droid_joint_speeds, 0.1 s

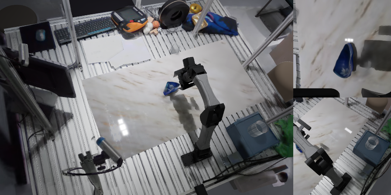R joints -4 115 113 -70 7 80, 449 -11 178, 31 -14 -94, -95 -10 -30, 74. Camera -87 587 1399, 36 -27 -89, -35 -93 14

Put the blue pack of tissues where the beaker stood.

[0.00, -0.01, -0.01, 0.01, 0.00, 0.00, 0.00]
